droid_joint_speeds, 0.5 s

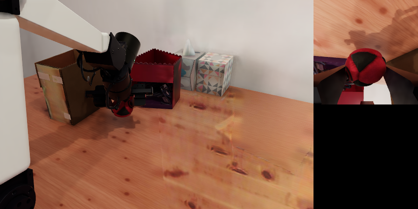R joints 11 102 55 -8 -15 -20, 406 123 68, 50 35 -79, -58 81 0, 53. Camera -57 -273 394, 75 46 -47, 52 -85 0

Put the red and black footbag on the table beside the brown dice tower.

[0.11, 0.11, -0.09, 0.23, 0.07, 0.09, 0.86]
